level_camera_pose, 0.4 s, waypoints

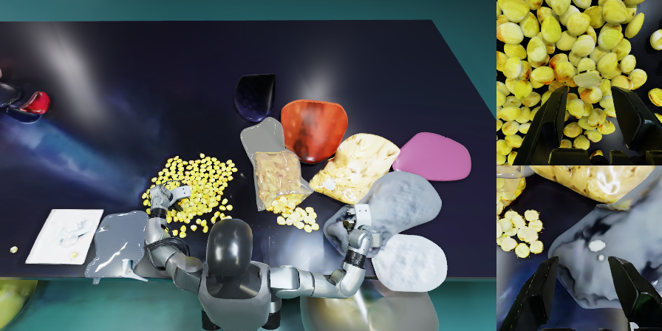R 386 973 345, 0 81 58, 100 1 -2, 49. L -307 1077 464, 27 96 9, 34 0 -94, 43. Camera 1127, -1 85 53, 100 1 0
R596743336500581558600501498049 L423769366527596509534500406043

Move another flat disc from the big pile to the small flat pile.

R596743336500581558600501498050 L425775367527596512540500408043
